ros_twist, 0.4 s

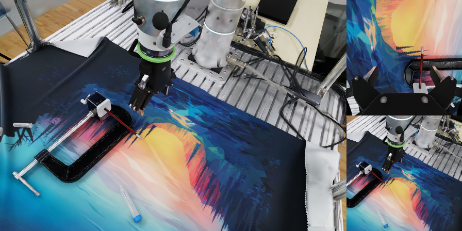R 460 -10 147, 0 0 -100, 99 -14 0, 97. Camera 848 204 689, -57 -21 -80, -49 86 12

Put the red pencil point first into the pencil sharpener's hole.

finished: true
